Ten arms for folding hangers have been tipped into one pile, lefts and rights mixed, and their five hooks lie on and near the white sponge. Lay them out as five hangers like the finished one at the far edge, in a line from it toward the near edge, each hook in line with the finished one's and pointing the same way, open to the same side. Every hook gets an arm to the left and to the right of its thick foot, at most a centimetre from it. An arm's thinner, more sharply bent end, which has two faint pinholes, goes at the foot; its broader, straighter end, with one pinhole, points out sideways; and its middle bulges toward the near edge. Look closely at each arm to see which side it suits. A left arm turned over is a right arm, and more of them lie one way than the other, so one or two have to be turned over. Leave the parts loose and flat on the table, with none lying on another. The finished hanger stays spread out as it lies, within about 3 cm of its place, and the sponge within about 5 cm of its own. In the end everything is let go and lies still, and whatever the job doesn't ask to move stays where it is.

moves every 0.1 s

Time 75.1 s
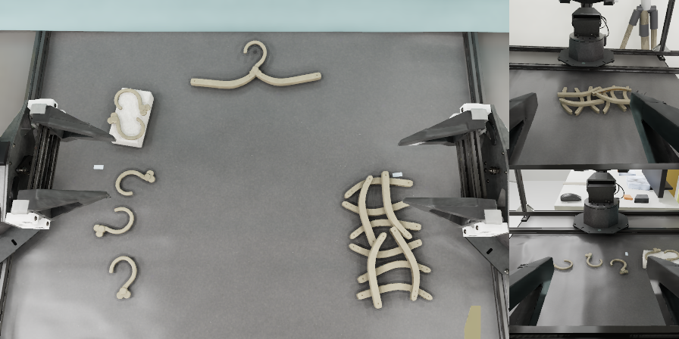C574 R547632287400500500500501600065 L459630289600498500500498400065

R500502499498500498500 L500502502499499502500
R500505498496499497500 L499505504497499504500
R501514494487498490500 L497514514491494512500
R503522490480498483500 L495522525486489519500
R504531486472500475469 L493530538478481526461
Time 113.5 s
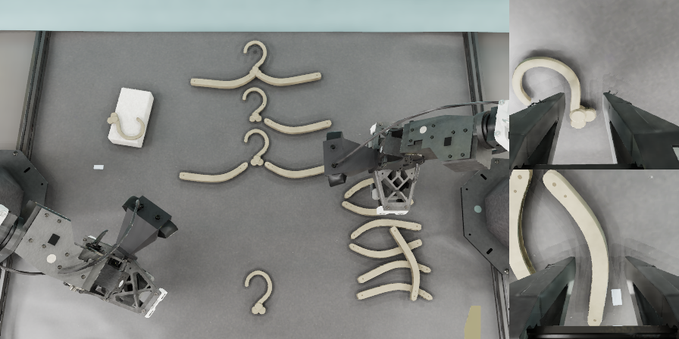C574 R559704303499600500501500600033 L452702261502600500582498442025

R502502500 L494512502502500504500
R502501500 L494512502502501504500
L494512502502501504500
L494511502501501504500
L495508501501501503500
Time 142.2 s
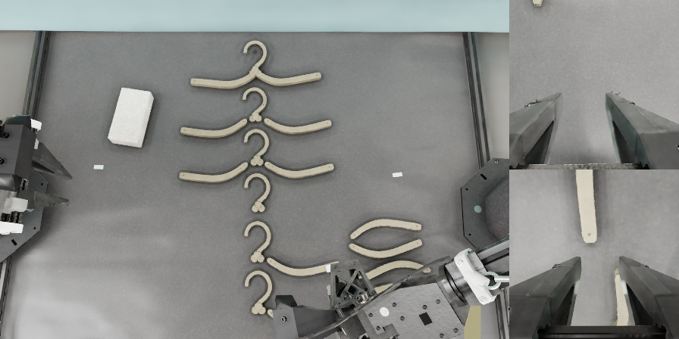C574 R539696245500600501483500599025 L437663289557582499497501400029

R565499528500511500500
R560505526500510500500
R552511522500508500500
R533516514500505500500
R518519508
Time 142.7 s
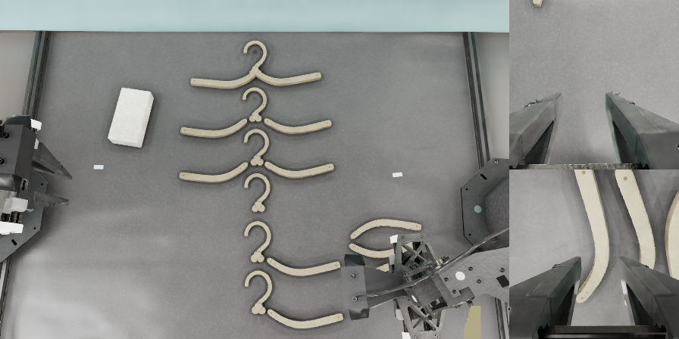C574 R563698255499600500497500600025 L437663289557582499497501400029

R507520503
R503520501
R502517501
R502514501
R503511502
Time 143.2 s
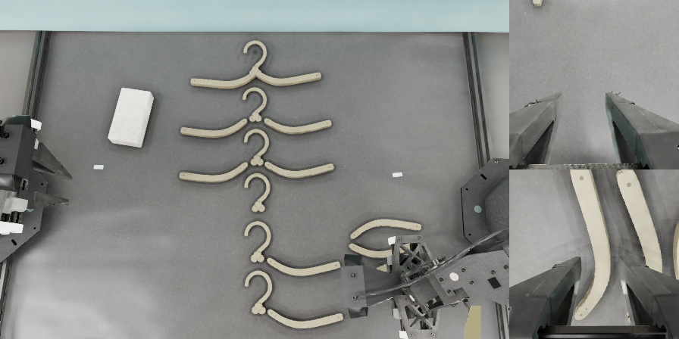C574 R563703255498600499497501600025 L437663289557582499497501400029

R504508502
R504506503
R504506503
R504506503
R504506502
R503504502
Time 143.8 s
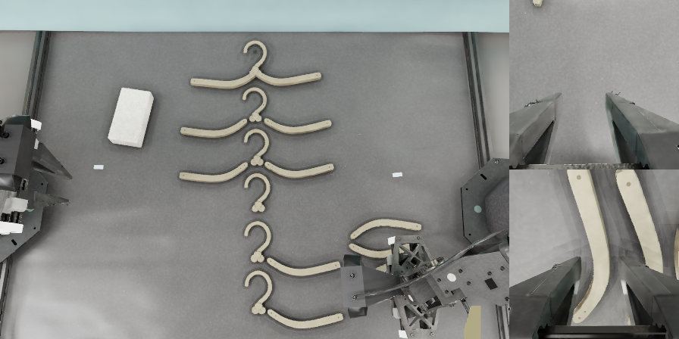C574 R563704256499600500497500600025 L437663289557582499497501400029

R501502501
R501502501
hold
hold
hold
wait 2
